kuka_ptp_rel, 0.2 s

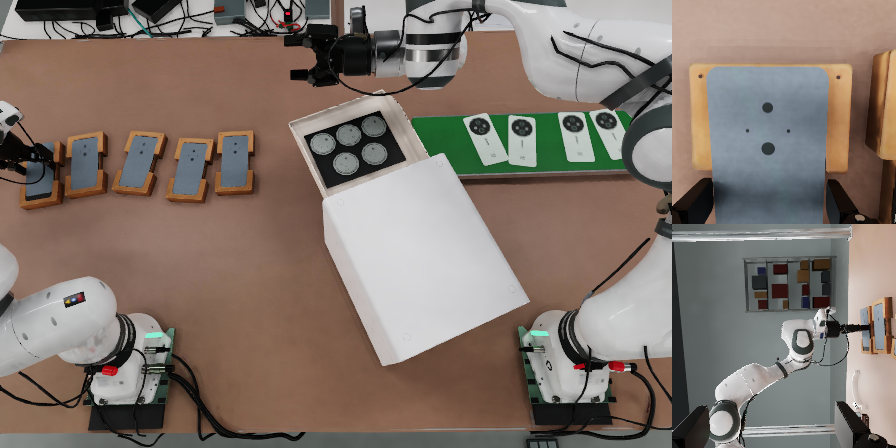R joints 3 35 45 -94 95 137 -42, 526 112 400, -2 100 0, 0 0 -100, 89. L joints 24 31 11 -117 -9 147 30, 483 878 30, 0 0 -100, 19 -98 0, 80. Camera -76 3 1047, 35 2 -94, -1 -100 -2

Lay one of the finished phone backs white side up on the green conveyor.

R: GRIP(89.4)
L: GRIP(74.6)
